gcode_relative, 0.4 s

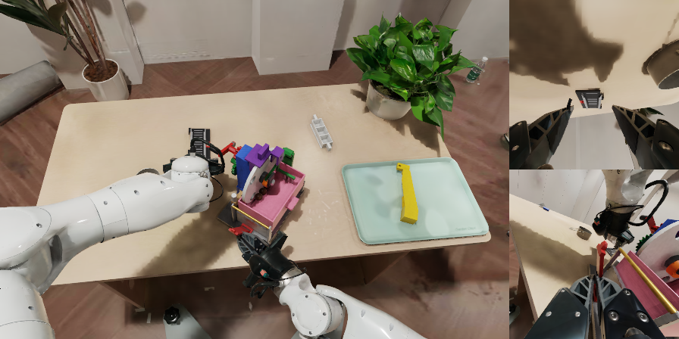R 377 30 46, 75 60 -26, 64 -59 48, 0. L 595 154 63, 70 11 -70, -4 99 12, 62. Camera 83 16 816, 53 -2 -85, -5 -100 0

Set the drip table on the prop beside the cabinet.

T2 G91 G1 X-1.1 Y-1.5 Z-4.1 A0.0 B0.0 C0.0 S62.6
